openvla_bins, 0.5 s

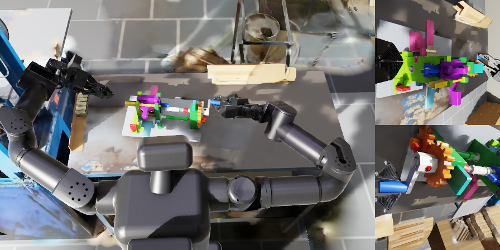R 125 -96 1398, -58 -21 79, 6 -97 -21, 19. L -329 -128 1376, 82 36 45, -9 85 -52, 0. Camera 1276, 0 -52 -85

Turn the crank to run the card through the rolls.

127 128 113 128 129 129 12 128 128 128 128 128 128 0
